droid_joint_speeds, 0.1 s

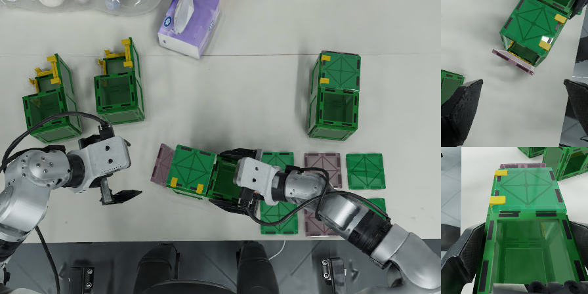R joints -54 -69 64 -20 60 8 26, 251 -15 98, 17 88 -45, 98 -19 0, 81. L joints -36 79 -7 -29 -43 59 -61, 251 137 152, 21 -60 -77, -95 -32 -1, 80. Camera 123 -20 860, 24 1 -97, 4 -100 0

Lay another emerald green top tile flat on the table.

[0.10, 0.08, 0.05, 0.10, -0.12, -0.12, -0.01, 0.23, -1.05, -0.57, -1.10, 0.13, 0.51, -0.01, -0.31, 0.06]
